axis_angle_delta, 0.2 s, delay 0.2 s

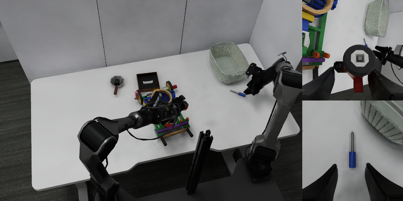R 354 -409 69, 27 32 -91, 75 -66 -1, 40. L 237 -40 185, 42 -67 -61, 23 -57 79, 48. Camera -433 230 1231, 57 -12 -81, -21 -98 0

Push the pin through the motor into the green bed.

right position: -0.2 -0.5 -0.7; rotation: -0.54 0.83 0.17 1.1; gripper: 4.0
left position: 0.8 -0.8 0.1; rotation: -0.37 0.82 0.43 20.6; gripper: 0.4
